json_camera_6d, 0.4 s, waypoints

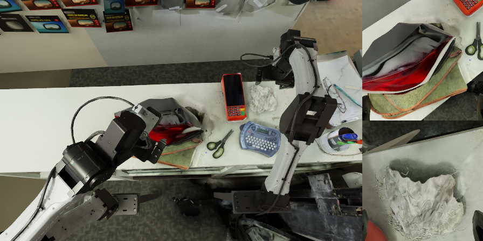R 362 -150 899, -3 31 95, 98 19 -3, 97. L -92 35 629, 34 -23 91, 83 53 -18, 98. Camera 890, -1 -31 -95
{"right": {"position": [0.362, -0.150, 0.899], "rotation": [0.189, -0.930, 0.315, 0.981, 0.189, -0.031], "gripper": 0.097}, "left": {"position": [-0.092, 0.035, 0.629], "rotation": [0.439, -0.819, -0.369, 0.832, 0.526, -0.177], "gripper": 0.098}}

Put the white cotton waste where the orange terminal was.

{"right": {"position": [0.361, -0.133, 0.958], "rotation": [0.197, -0.937, 0.290, 0.980, 0.196, -0.033], "gripper": 0.098}, "left": {"position": [-0.092, 0.035, 0.629], "rotation": [0.439, -0.819, -0.370, 0.832, 0.526, -0.176], "gripper": 0.098}}
